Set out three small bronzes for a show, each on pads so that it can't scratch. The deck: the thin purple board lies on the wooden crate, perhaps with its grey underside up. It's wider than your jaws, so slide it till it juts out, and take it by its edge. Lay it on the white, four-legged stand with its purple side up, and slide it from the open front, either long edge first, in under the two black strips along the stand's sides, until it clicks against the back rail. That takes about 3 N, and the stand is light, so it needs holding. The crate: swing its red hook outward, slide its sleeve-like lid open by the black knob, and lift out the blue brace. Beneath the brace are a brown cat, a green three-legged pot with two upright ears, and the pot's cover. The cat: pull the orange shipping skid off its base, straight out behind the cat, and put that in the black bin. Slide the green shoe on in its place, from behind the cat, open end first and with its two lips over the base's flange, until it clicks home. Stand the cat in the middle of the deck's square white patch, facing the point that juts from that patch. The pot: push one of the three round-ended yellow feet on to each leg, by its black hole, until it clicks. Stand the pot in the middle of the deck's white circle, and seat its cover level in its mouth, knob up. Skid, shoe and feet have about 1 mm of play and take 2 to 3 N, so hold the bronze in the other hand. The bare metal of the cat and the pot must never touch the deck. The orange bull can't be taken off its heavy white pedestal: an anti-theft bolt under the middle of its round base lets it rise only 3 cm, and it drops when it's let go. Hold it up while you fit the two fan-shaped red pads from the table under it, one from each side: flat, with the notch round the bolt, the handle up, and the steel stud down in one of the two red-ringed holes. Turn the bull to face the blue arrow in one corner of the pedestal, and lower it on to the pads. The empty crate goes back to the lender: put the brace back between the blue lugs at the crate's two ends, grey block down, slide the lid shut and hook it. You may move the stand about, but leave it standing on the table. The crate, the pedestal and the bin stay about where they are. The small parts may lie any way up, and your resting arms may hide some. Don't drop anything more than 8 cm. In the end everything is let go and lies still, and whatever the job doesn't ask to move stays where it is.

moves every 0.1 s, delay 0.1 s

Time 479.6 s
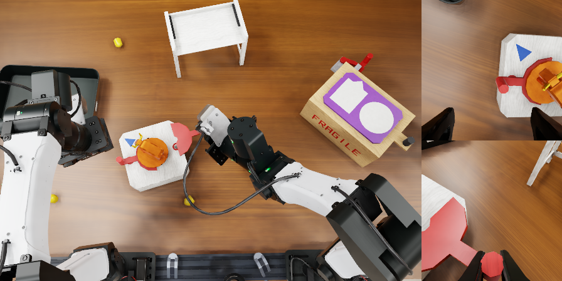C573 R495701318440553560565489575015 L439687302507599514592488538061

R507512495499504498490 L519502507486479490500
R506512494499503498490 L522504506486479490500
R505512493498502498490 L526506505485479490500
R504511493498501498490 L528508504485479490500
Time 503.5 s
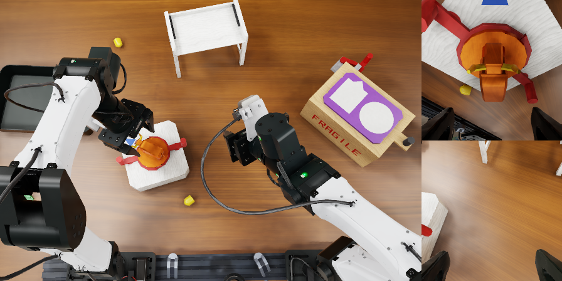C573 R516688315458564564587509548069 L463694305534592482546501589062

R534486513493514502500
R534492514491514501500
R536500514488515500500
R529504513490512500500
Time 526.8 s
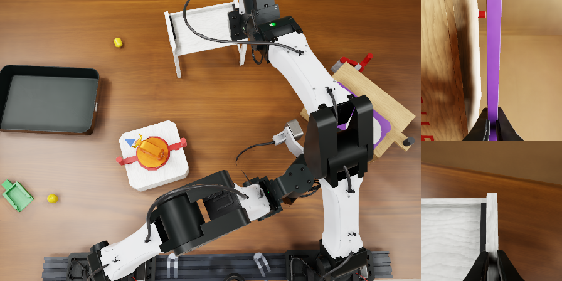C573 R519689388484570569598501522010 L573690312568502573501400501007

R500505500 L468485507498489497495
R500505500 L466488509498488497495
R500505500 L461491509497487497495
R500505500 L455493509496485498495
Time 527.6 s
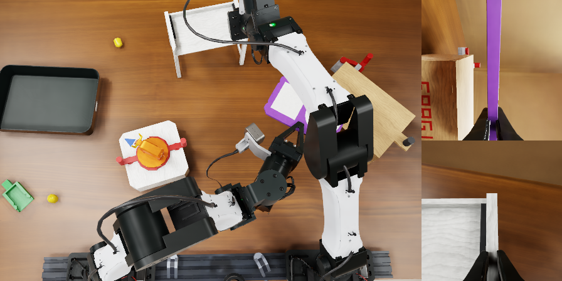C573 R519689388484570570598501522010 L549683314548503588501400504007

R500505498 L452501515496481499495
R501505498 L455500516496482499495
R501505498 L455501519496481499495
R501505498 L455503521496481498495
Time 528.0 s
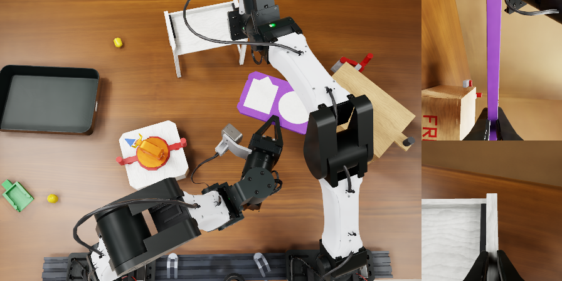C573 R519689388484570570598501522010 L535682318532506595501400506007

R501505498 L460504518497483498495
R501505498 L464511522496482499495
R500504498 L467516527496481501495
R500504498 L473515526496483500495
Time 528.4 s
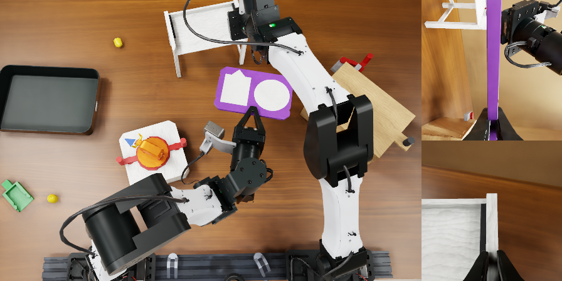C573 R519689388483570570598501522010 L523683324515509598501400509007

R501505498 L476513529497483499495
R501504498 L479515528497484499495
R501504498 L480516527497485499495
R500504498 L484514521498487499495
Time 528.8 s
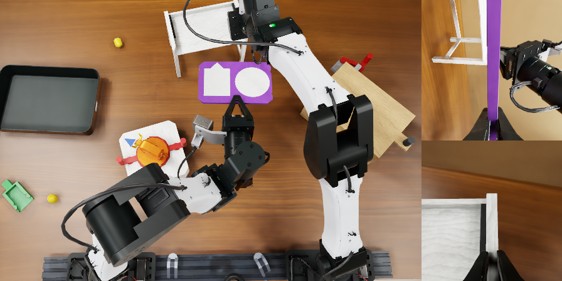C573 R519689388483570570598501522010 L514685332498512599500401512007

R500504498 L487511518498489499495
R500504498 L490509517498491499495
R501504498 L490508517499491499495
R501504498 L492509515499492498495
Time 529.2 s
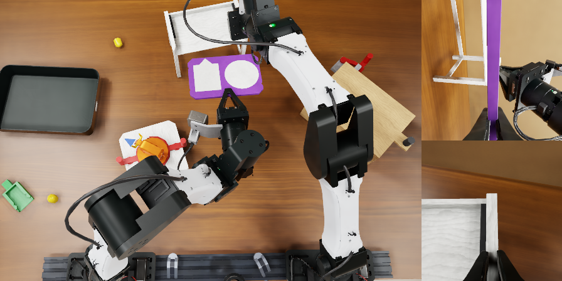C573 R519689388483570570598501522010 L510686336489513599498401513007

R500504498 L493511513499493499495
R500504498 L493511513498494499495
R501504498 L493510513498494500495
R501504498 L494509514499494499495
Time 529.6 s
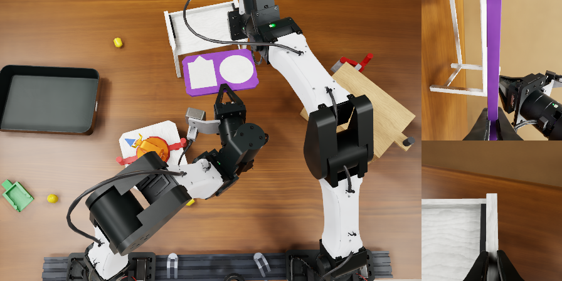C573 R519689388483569570598501522010 L508686339484514598497401513007

R500504498 L496508511499495499495
R500504498 L497510509499496500495
R501504498 L499510507499497500495
R501504498 L499510506499497500495
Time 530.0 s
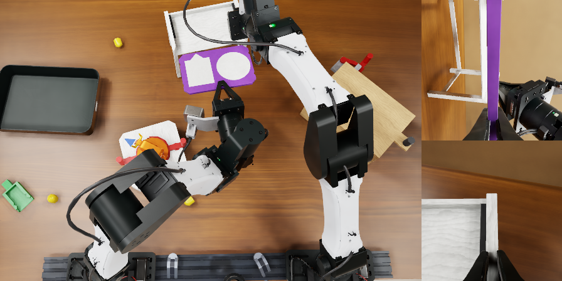C573 R519689388483569570598501522010 L507686340482514597496401513007

R501504498 L500509506499497500495
R500504498 L500509506499497500495
R500504498 L499508505
R500504498 L499505503
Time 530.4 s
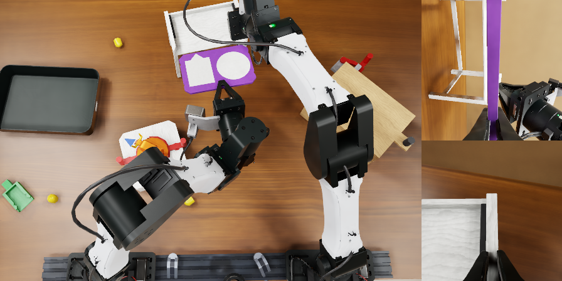C573 R519689388483569570598501522010 L507688341480514597496401514007

R500504498 L499502502
R501504498
R501504499
R500504498
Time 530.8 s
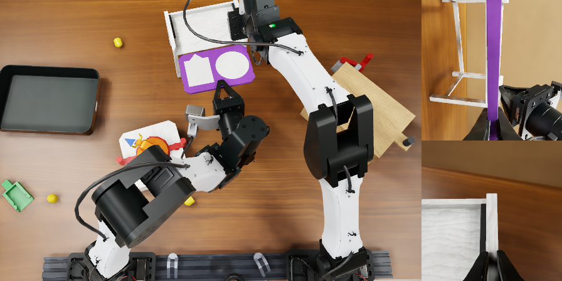C573 R519689388483569570598501522010 L506688342479514597496401514007

R500504498
R500504498
R501504499
R501503499 L502500502500502500509
R501504499 L504501504500503501500
R500504499 L504501508500503501500
R500503498 L504501511500503501500
R500503499 L503501514500503502500
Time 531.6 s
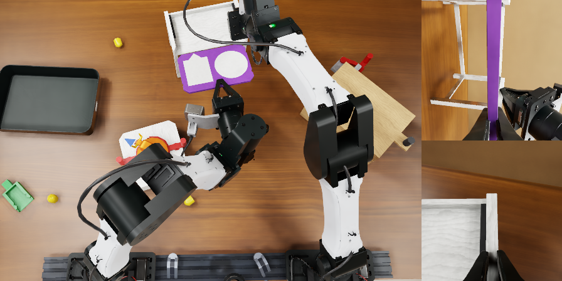C573 R519689388483569570598501522010 L506689343478515596496401514007

R500503499 L503501515500503502500
L503503513500503502500
R500502500 L504504511500504501500
R500502500 L505504508500504501500
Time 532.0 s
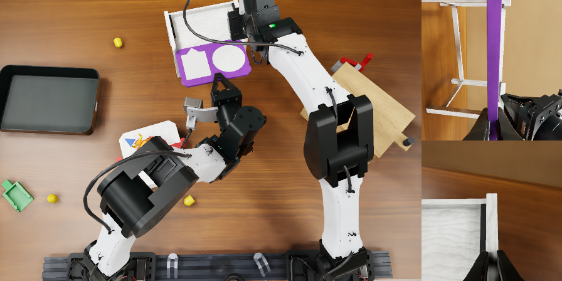C573 R519689388483569570598501522010 L505690348476514596497401514007

L504505507500504501500
L503507507500504501500
L503509507499504502500
L500508504499502502500
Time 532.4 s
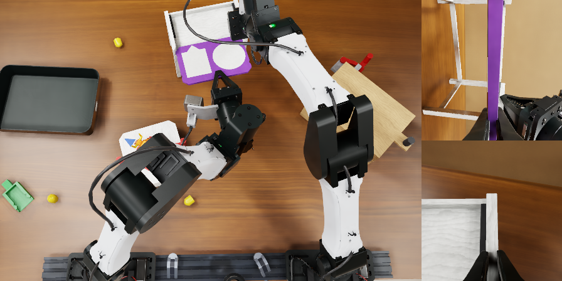C573 R519689388484569570598501522010 L505691349477513596496401512007

L498508502498501501500
L497508501
L498508501
L498508501
L498508501
L498508501
L498507501
L498507501
L498507501
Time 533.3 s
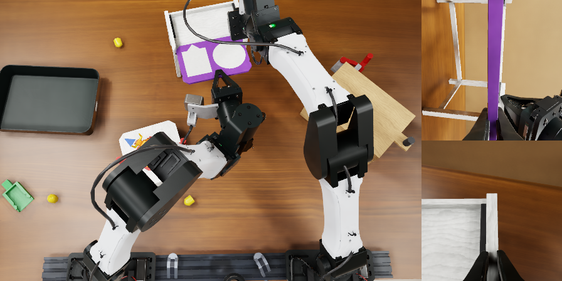C573 R519689388484569570598501522010 L505691350477513597496401512007

L498507500
L498506500
L498506499
L499503501
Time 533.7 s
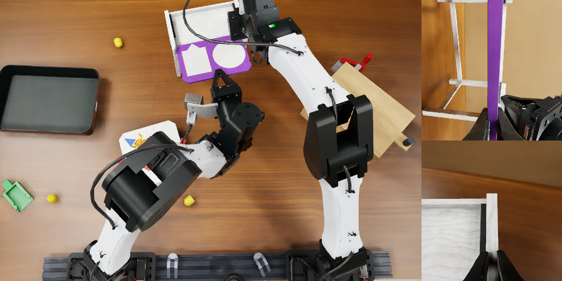C573 R519689388484569570598501521010 L505691350478513597496401512007

L500501503500500500500
L501498504
L501496506501500499500
L502494507
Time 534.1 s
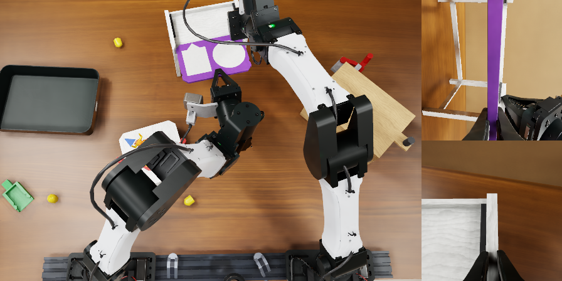C573 R519689388484569570598501521010 L505691351478513597496401513007

L501494509
L500495510
L499496510
L501496509
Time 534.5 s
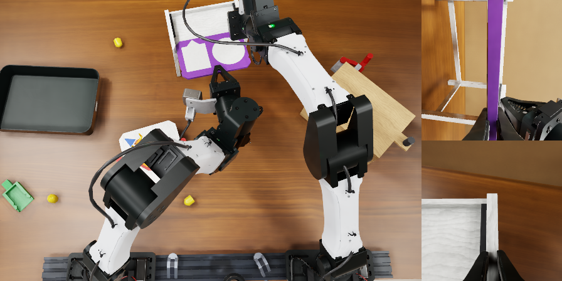C573 R519689388485569570598501521010 L505691353479514597495401513007

L502496508
L501496508
L501496509502499500500
L501496508
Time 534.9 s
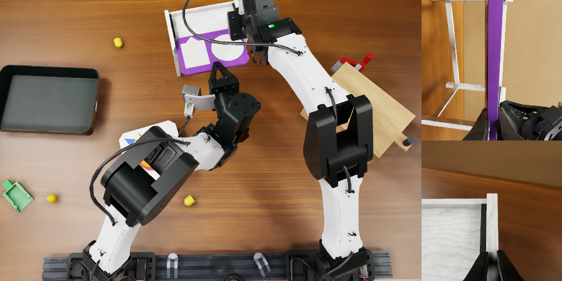C573 R519689388485569570598501521010 L504691356479514597495401513007

L501496509
L500496509
L501496508
L501496508
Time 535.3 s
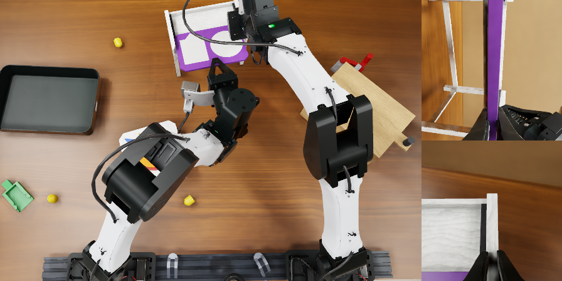C573 R519689388485569570598501521010 L503691358478514597495401513007

L501496509
L501497508
L501497508
L501497509
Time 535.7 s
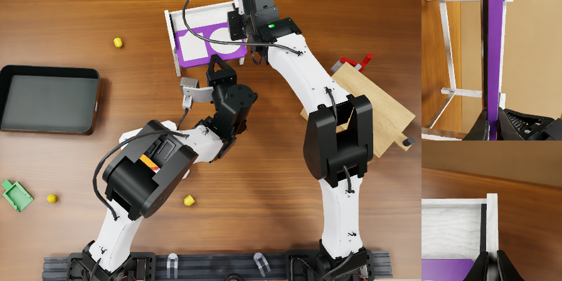C573 R519689388485569570598501521010 L503691361478513597495401513007

L501497509
L501497509
L500497510
L500497510
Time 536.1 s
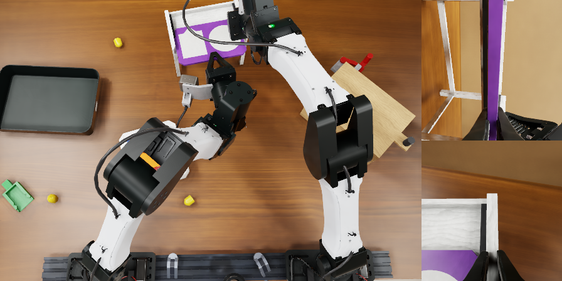C573 R519689388485569570598501521010 L502691362478513597496401513007

L500499507
L500501504501500501500
L500503502
L499505500499500502500
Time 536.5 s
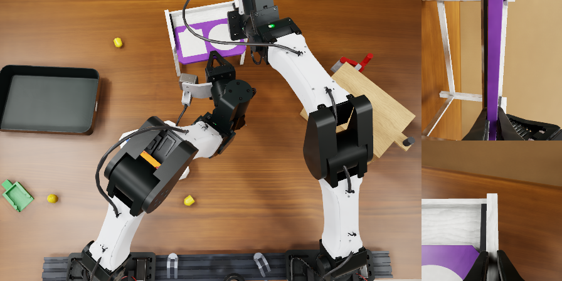C573 R519689388485569570598501521010 L502692363478513597496401513007

L499506498
L499506498
L499506498
L499506498
L499506498
L499506498
L499506498
L499506498
L499505498
L499505498499499502519
L499505498499499501519
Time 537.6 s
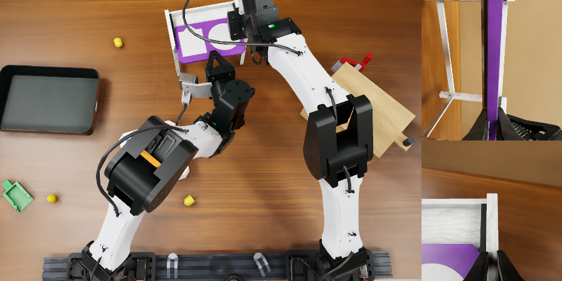C573 R519689388485569570598501520010 L502693364478514597496401513011

L502497499501500500510
L503491499
L503491499
L503491500
L506493493
L509495486501500500500
L508495482
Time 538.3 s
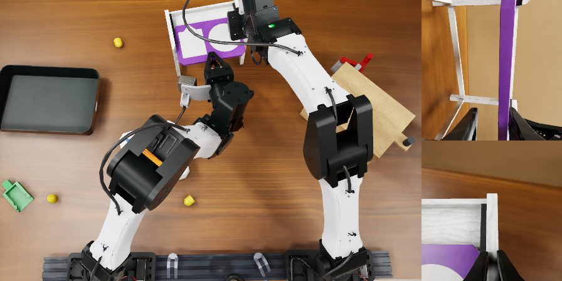C573 R519689388485569570598501521010 L501696363477515596498401515026

L508495478
L509495477500501503500
L510495477500502506500
L510498481499503512500
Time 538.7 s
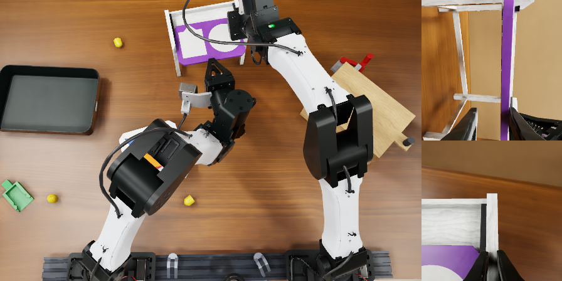C573 R519689388485569570598501521010 L501696358476515596500401515026

L509500486499503517500
L507494493500502520489
L506497495498502525489
L506501494497502527495
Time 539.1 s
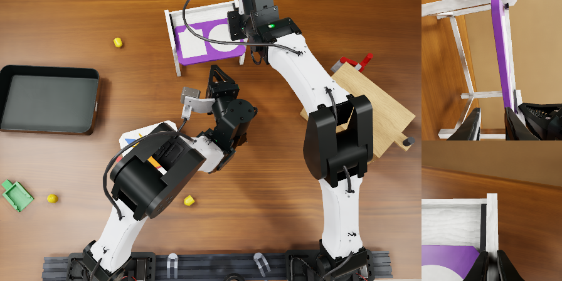C573 R519689388485569570598501521010 L502696355476511596516402515018

L507501494497503528500
L507501495497503528500
L507501495497503529500
L510501496497505529500
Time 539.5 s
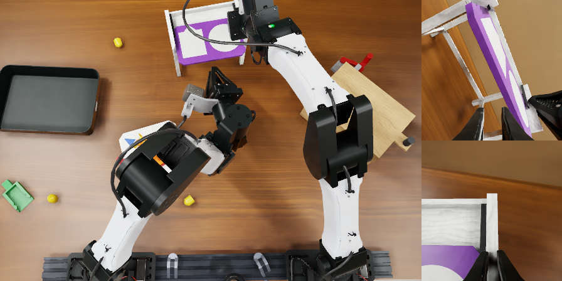C573 R519689388485569570598501521010 L502696354475506597540410517016

L513501496497506529500
L509499502498505524500
L506497505498503518500
L504495508499503512500
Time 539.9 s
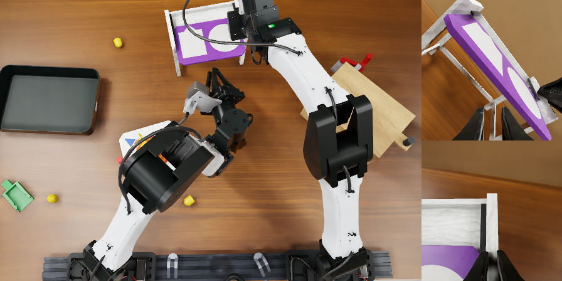C573 R519689388485569570598501521010 L502696354475503597562423518016

L505493509501503508500
L505492511502503504500
L505492513502503502500
L507490514503503500500
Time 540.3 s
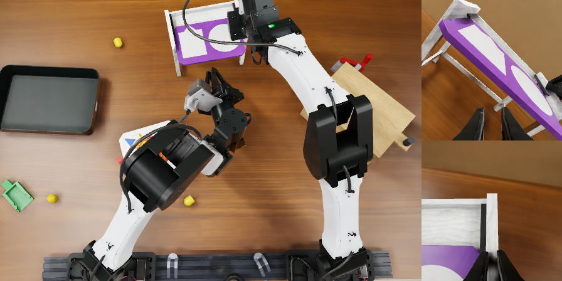C573 R519689388485569570598501521010 L501697355474502597569431520016

L509487511504503499500
L510486507503503498500
L510487505503503497500
L510487505503503497500
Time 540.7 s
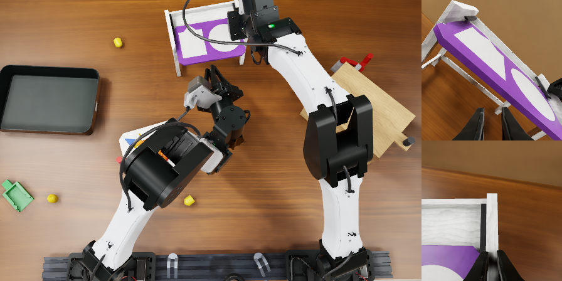C573 R519689388485569570598501521010 L500697356474502597571432520016

L510486505504503497500
L510486505504503497500
L510486505504503497500
L510486505504503496500
L509489504503503497500
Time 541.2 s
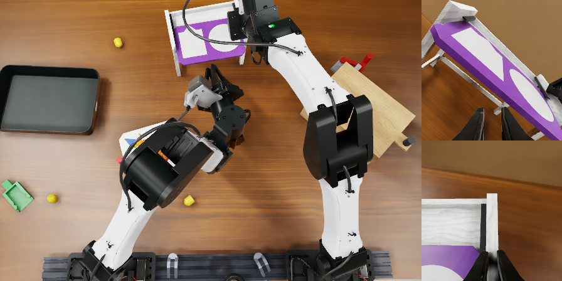C573 R519689388485569570598501521010 L501696357474501597570432520016

L507492502502503498500
L504494501502502498500
L502495501
L501496501
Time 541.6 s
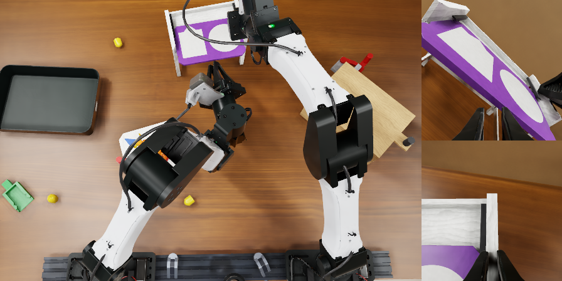C573 R519689388485569570598501521010 L502695357477500597570430517016

L501497500
L500498500
hold
hold
L500498500
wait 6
L499503501499500501500
L499507503
L499507506
L498507509
L496510512497500502500
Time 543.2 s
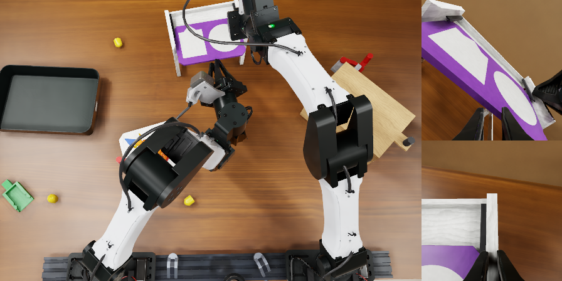C573 R519689388485569570598501521010 L503693358477499597568429515016

L494513514497500503500
L494513515497500502500
L494514515497500503500
L494517515496500503500
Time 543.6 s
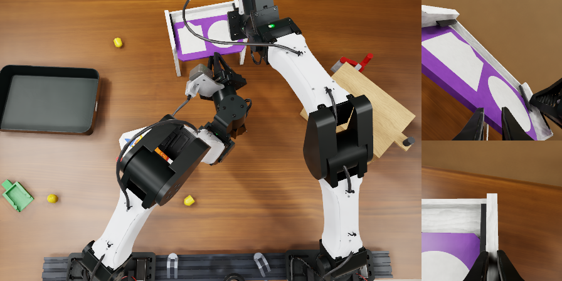C573 R519689388485569570598501521010 L503691362477498597568428515016

L494520515496501503500
L494521514496501503500
L492521516496500503500
L492521514496500504500
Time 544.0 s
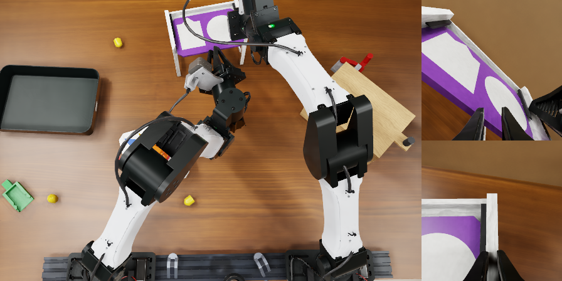C573 R519689388485569570598501521010 L502690366477498597568428514016

L494521512496500504500
L496518507497500503500
L496513506498500502500
L496513505498500503500
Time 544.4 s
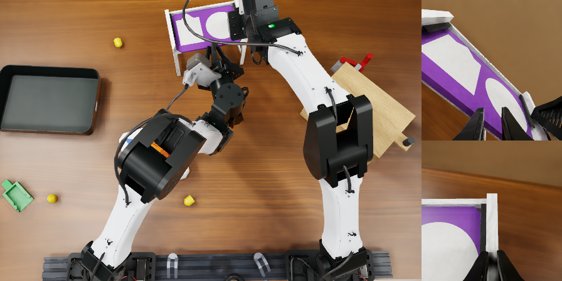C573 R519689388485569571598501520010 L501690368477498597567428514016

L496513505497500503500
L496513505497500503500
L496513505498500503500
L495513505498500503500
L495514505497500503500
L496513505497500503500
R499501499 L496512505498500502500
L496512505498500502500
R498502499 L495513505498500503500
R498501499 L499509497
R498501499 L502505489498500502500
R498501499 L503506480
R498502499 L504506472
